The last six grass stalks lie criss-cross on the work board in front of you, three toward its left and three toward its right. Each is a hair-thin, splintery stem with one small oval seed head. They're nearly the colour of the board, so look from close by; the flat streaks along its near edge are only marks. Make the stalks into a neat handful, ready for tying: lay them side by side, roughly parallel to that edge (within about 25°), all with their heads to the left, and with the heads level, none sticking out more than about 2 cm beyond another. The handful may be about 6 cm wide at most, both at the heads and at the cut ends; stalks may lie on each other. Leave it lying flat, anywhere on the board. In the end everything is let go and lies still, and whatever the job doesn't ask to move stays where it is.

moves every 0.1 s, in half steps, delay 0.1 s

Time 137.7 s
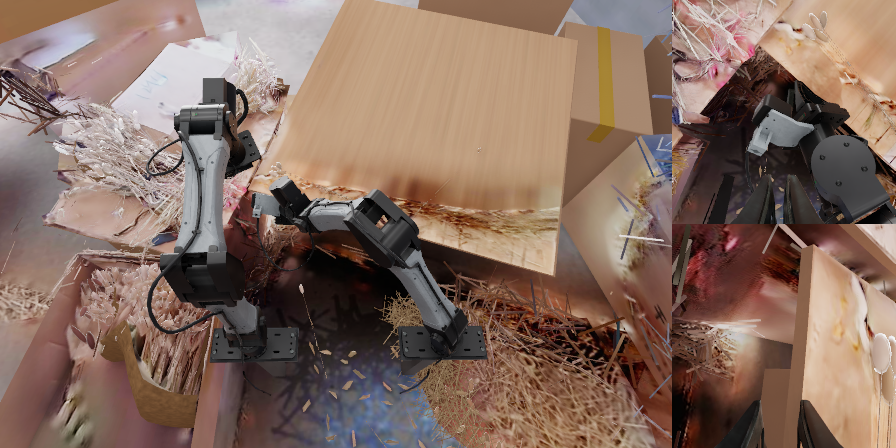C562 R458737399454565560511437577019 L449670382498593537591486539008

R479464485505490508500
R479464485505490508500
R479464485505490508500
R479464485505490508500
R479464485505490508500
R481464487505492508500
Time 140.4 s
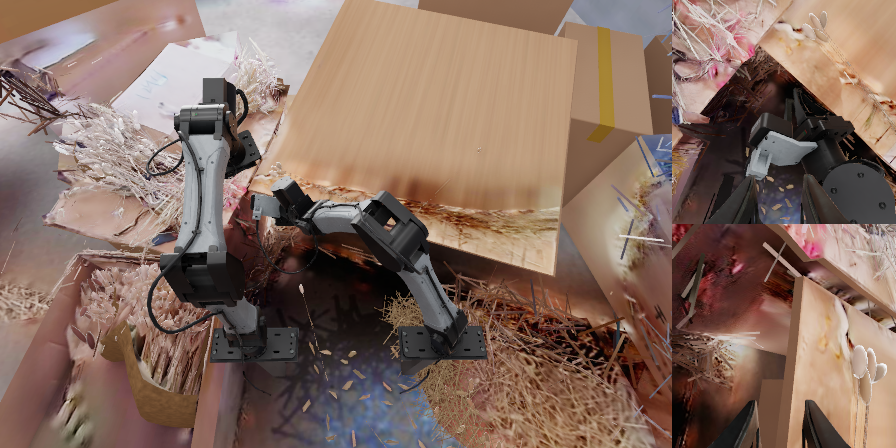C562 R460727393448562559510436577023 L449670382498593537591486539023

R610430482481526513500
R627452491471538510500
R635476497461548509500
R638502502455558507500
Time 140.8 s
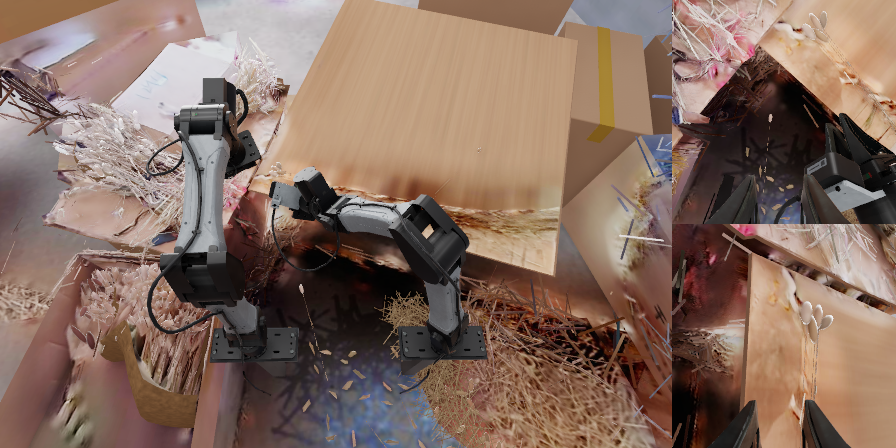C562 R477711392451561563528443577023 L449670382498593537591486539023

R642520500452562505500
R647526496452566505500 L506512494498500500500
R649522496456570505500 L513526487494500500500
R650518498460574505500 L528552474488502501500
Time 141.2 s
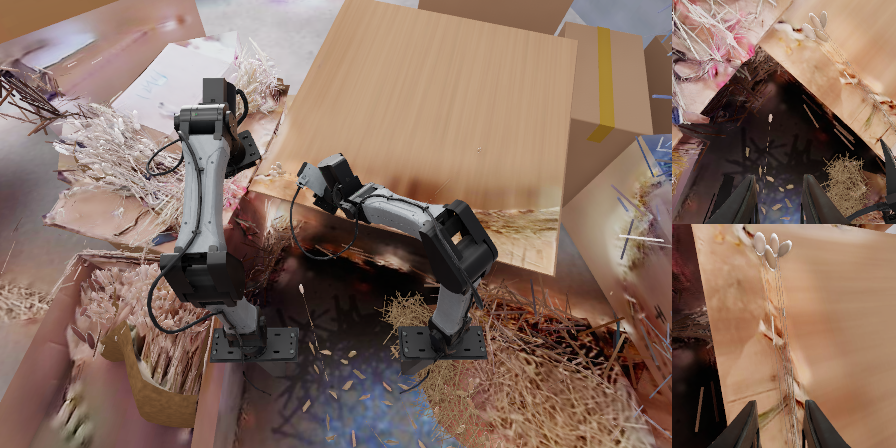C562 R496709394465570562553460575023 L449671382498593536591486539023

R650516498464576503500 L539570461484504501500
R654522509468576504500 L552584447482506501500
R655524519472576504500 L554588444484506503500
R656530535476574506500 L554594444484506503500
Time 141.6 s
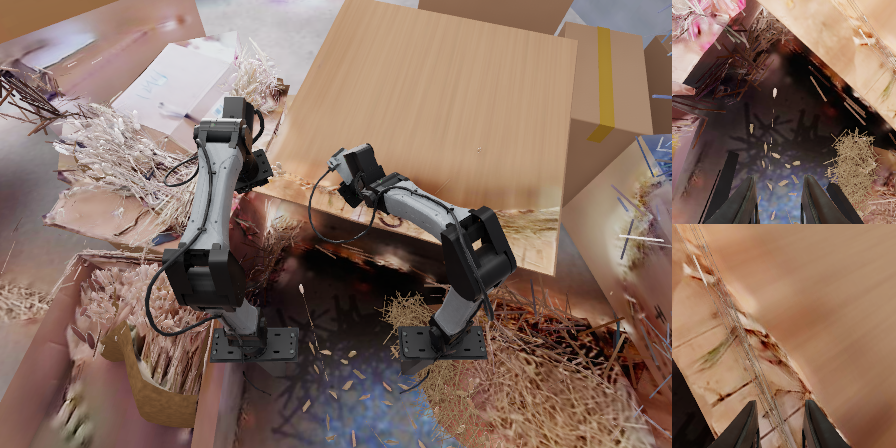C562 R518708397483577562579473555023 L457686374501597523593491536023

R651528549481570507500 L554596446484504503500
R646524560487568507500 L552598447484504503500
R640528568489566507500 L552600447484502503500
R640542566490566505500 L547602453486502503500
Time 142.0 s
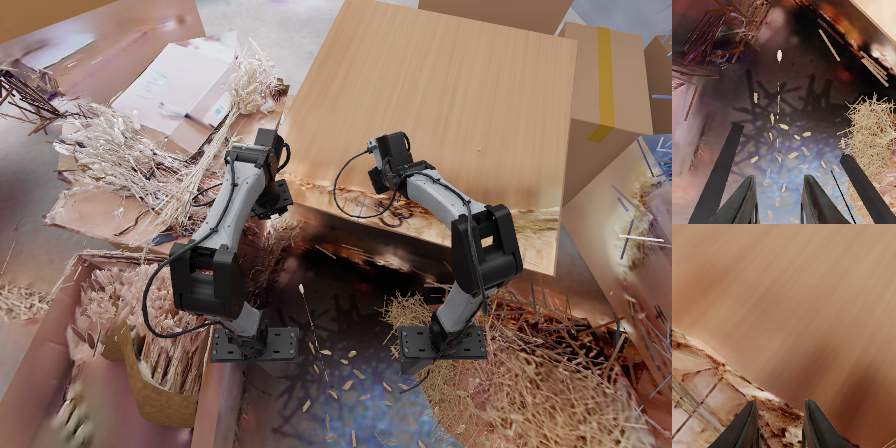C562 R541708407499578562594480526023 L466704364501600509595496531023

R640546562492566505500 L543606459488502501500
R640544562494566506500 L534614468490500501500
R640540564497566508500 L530624474492500499500
R642538566501566508500 L523630482494498500500
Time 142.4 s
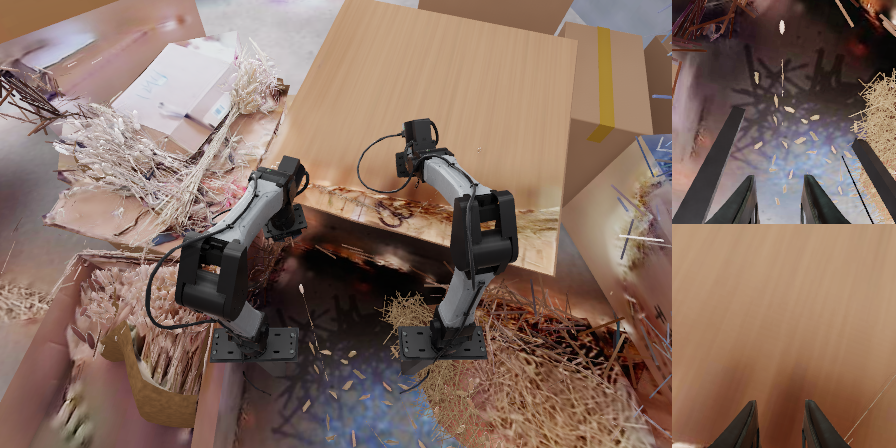C562 R562711418514579560599486495023 L472721358500600501596500529023

R644540564504566506500 L519628489
R644542564506564506500 L514626499
R644540566510564507500 L512628505
R644540566514564507500 L509628509
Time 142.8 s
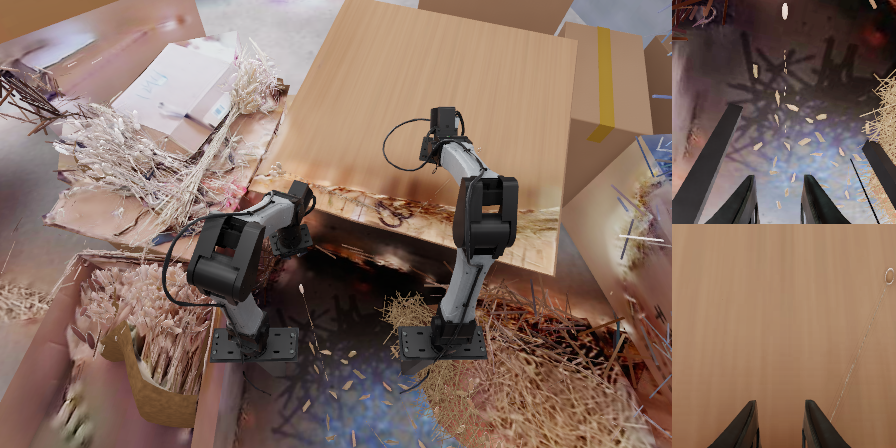C562 R583713429528577558593492465023 L473742355499600498596501530023

R644538566516564505500 L509628509506500496500
R632544561516560505500 L507626509506500496500
R621550553514554505500 L507626509506500496500
R592564534508540503500 L507624509508500499500
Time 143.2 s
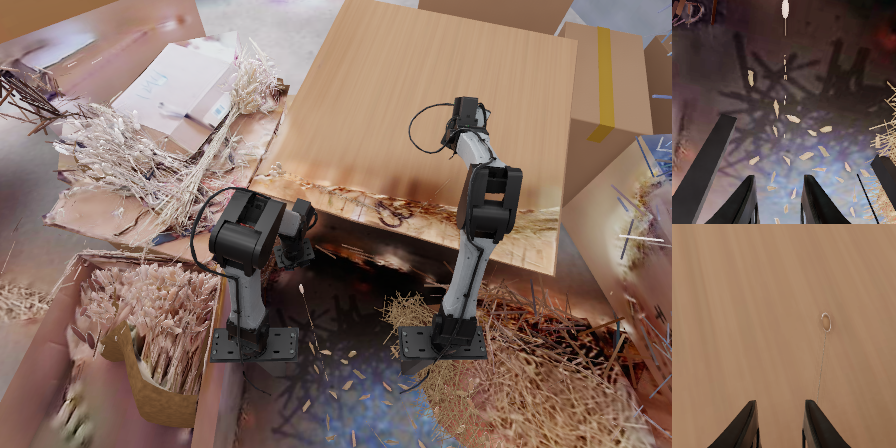C562 R603715440540572556580501441023 L474763356500600497595501530024

R569574523504528500500 L506624506508500499500
R545574511498518500500 L504624504508500499500
R535568508496512498500 L504624504508500499500
R530556508498510498500 L506622506508500499500
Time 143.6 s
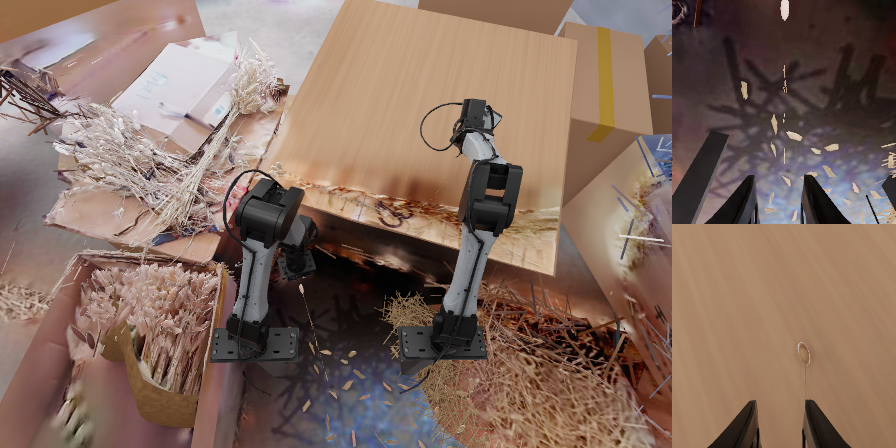C562 R609722443544572554575504434023 L473784354499600496595502530024

R528546506498510496500 L507620515508500499500
R526542502496508498500 L507618513508500499500
R522542500494508498500 L506618506506500498500
R522542498494508498500 L502618498
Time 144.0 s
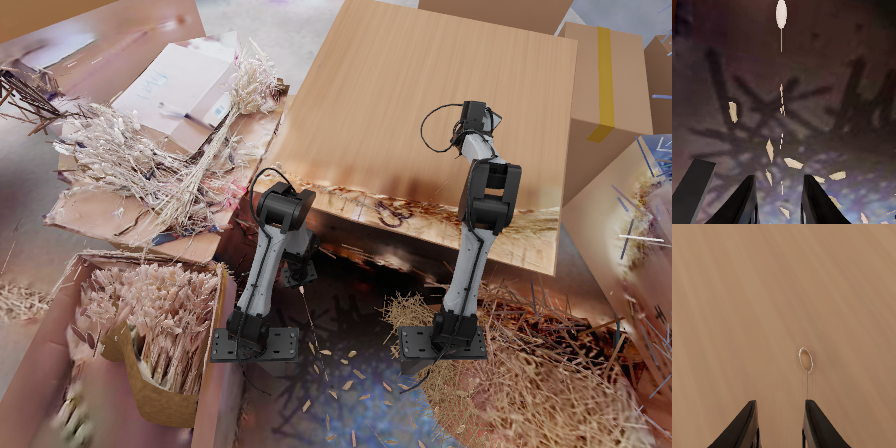C562 R610723444544571555575505434023 L474804357501600499595500530024

R520540497494508498500 L501620492
R520540495494508498500 L499620490
R520542495492508497500 L499618488
R520542495492508497500 L497608484
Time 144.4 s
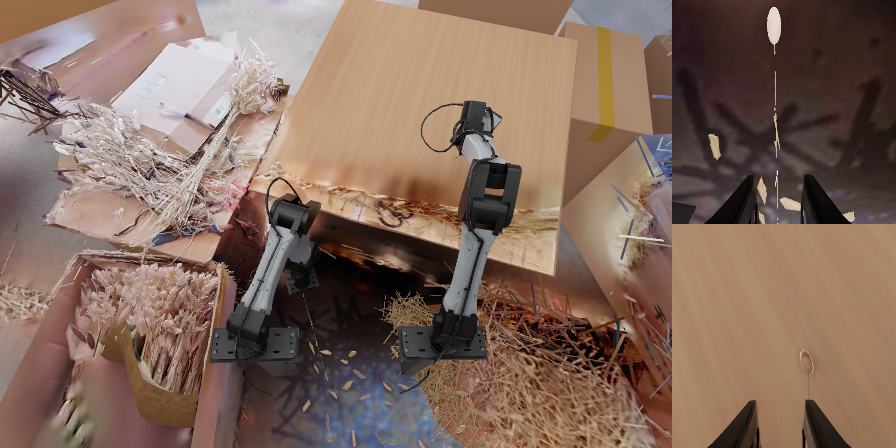C562 R610722445544570556575505434023 L475825359501600502595498530024

R521542493492508497500 L495598480
R521542493492508497500 L494578476
R521544493492508497500 L494564472494500504500
R521542493492508497500 L492548469494500504500
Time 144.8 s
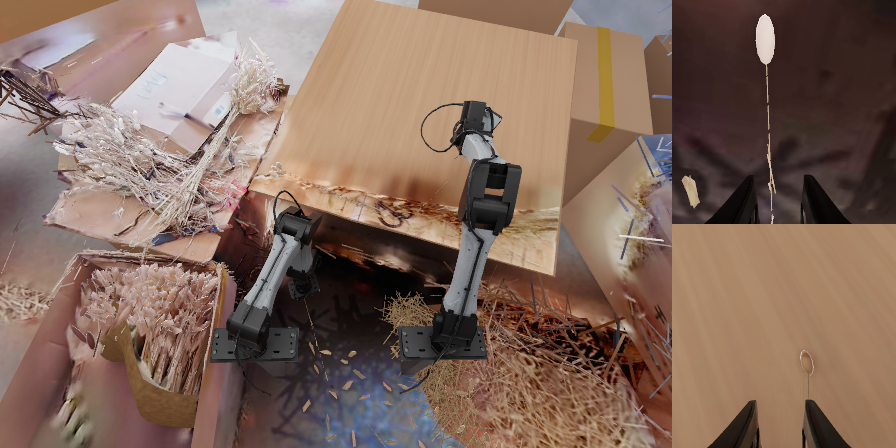C562 R610722445544570556575505434023 L475839360502600503595497530024

R521542493492508497500 L492540467492500503500
R521544493492508497500 L490528465492500503500
R521544493492508497500 L490522465492500503500
R521544493492508497500 L490512465492500503500
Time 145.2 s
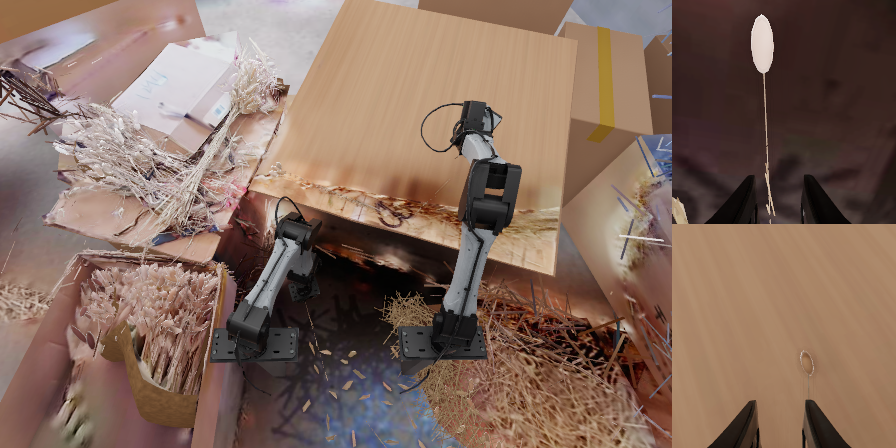C562 R610722445544570556575505434023 L475844360502600504595497530024

R521544493492508497500 L490508465492500503500
R521544493492508497500 L490506465490500503500
R519538493492508497500 L490506465490500503500
R514526495494506498500 L490506465490500503500
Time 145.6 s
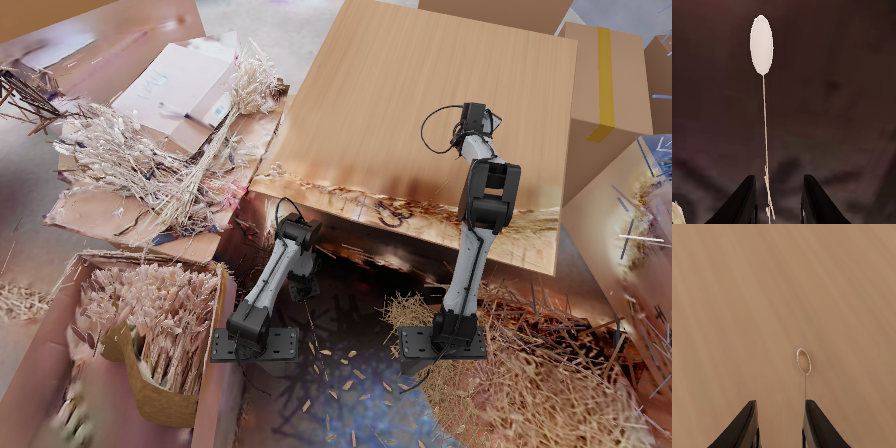C562 R611725444545571555574504433024 L475845361502600504595497530024

R514522497496506498500 L489506463490500505500
R514522497496506498500 L489506461490500505500
R514522497496506498500 L489506459490500505500
R512522497496506498500 L489506459490500505500
R512522497496506498500 L487506459490500505500
R514522497496506498500 L487506459490500505500
R512522497496506498500 L489506459490500505500
R512522497496506498500 L489506459490500505500
R512522497496506498500 L489506459490500505500
R512522497496506498500 L487506459490500505500
R512522497496506498500 L487506459490500505500
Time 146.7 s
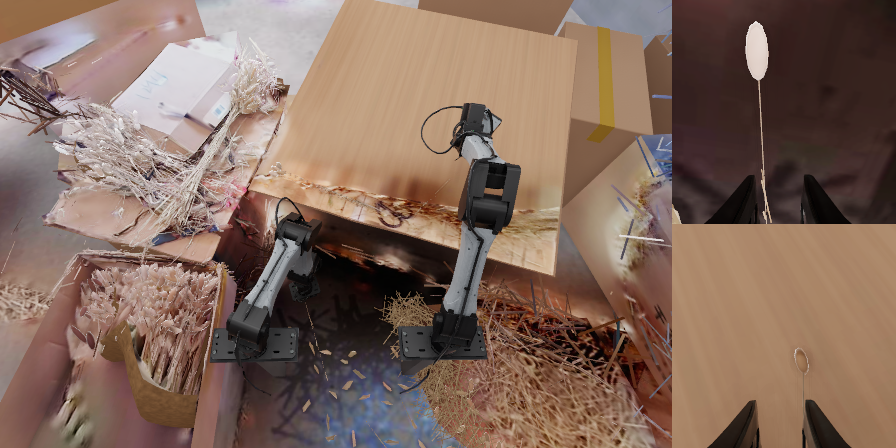C562 R611725444545571554574504433024 L476845361503600504595496530024

R512520497496506500500 L490504465492500503500
R508514497 L490504469492500503500
R506504496 L492502469492500503500
R504500496 L492502471492500503500
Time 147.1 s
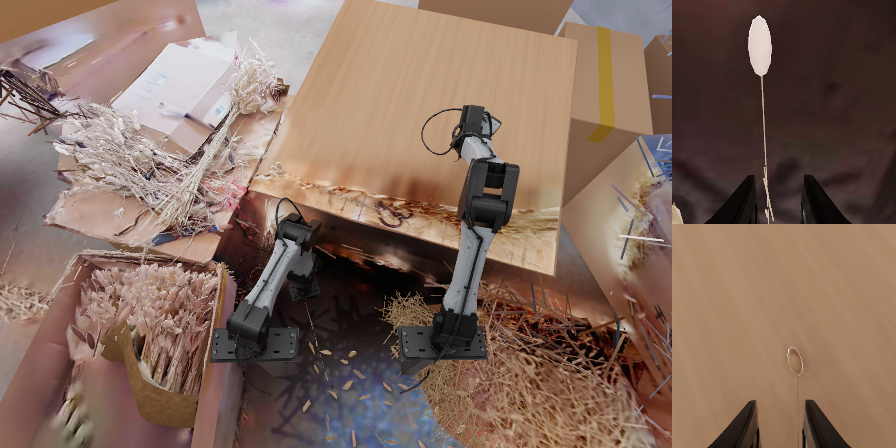C562 R613728444547571553573503431024 L475845360502600504595497530024

L492502469492500503500
L492502471492500503500
L492502471492500503500
L492502469492500503500
L492502469492500503500
L492502471492500503500
L492502471492500503500
L492502471492500503500
L492502471492500503500
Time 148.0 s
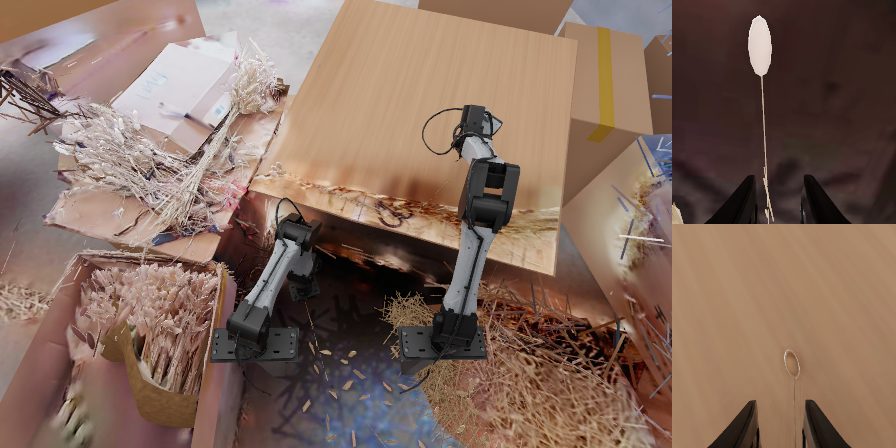C562 R613728444547571552572503431024 L475845360502600504595497530024

L492502471492500503500
L492502473494500504500
L494502477494500504500
L495502486
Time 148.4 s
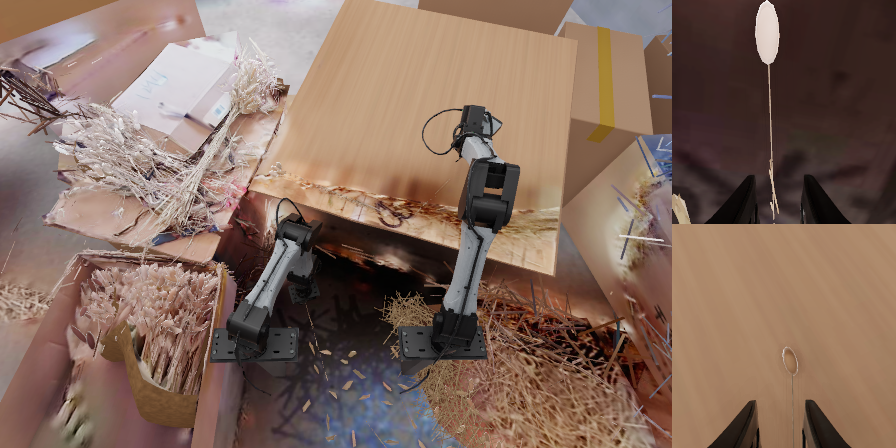C562 R613728444547571552572503431024 L475845357501600501596498530024

L496502494
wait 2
L498504502
L496508504
L495512508
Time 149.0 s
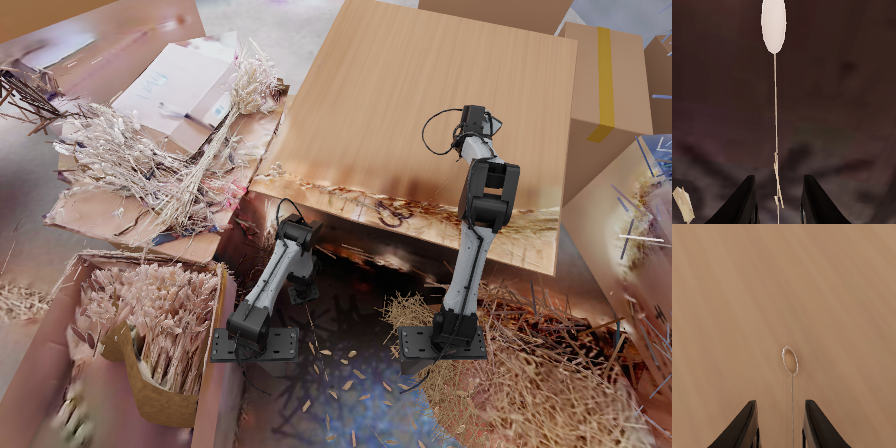C562 R613728444547571552572503431024 L474846356501600500596499530024

L493514512
L493512514
L493512512
L491512511
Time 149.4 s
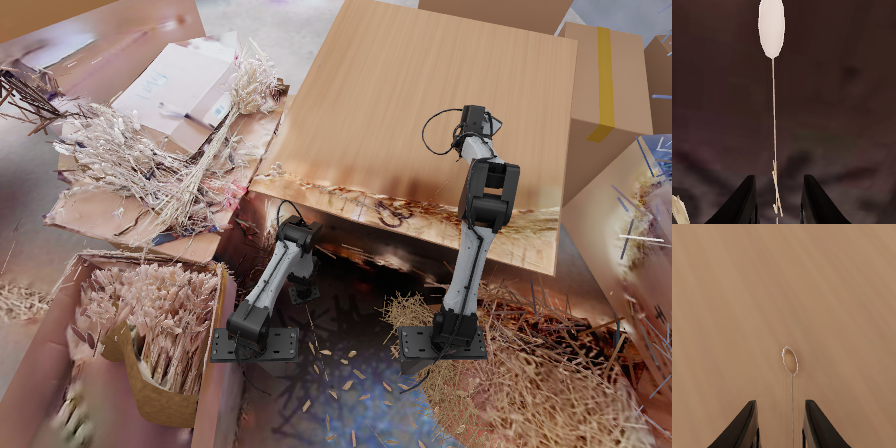C562 R613728444547571552572503431024 L475848358501600500596499530024

L489512509
L489512511
L487512511
L489510511
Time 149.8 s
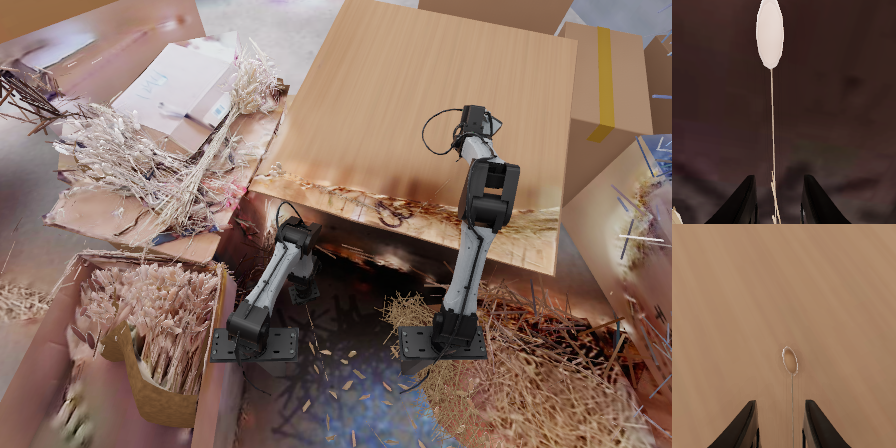C562 R613728444547571552572503431024 L475850359501600500595499530024

L487512511
L489514511
L489512509
L489512507
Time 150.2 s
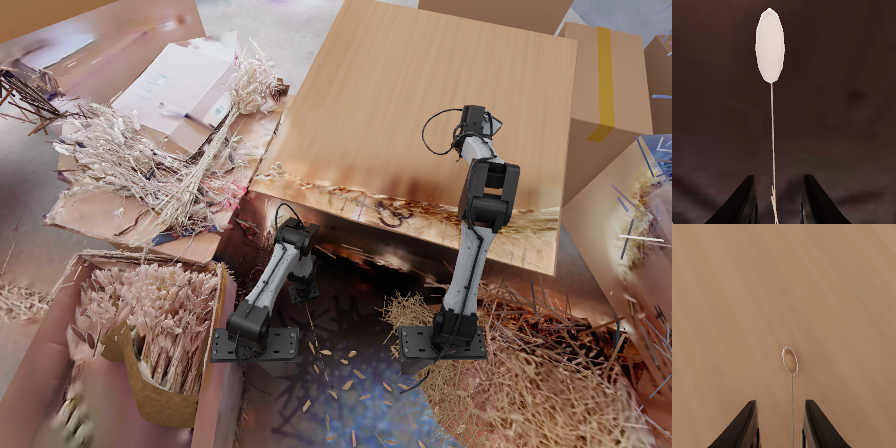C562 R613728444547571552572503431024 L474852360501600500595499530024

L489514507
L489512509
L489514509
L489514507
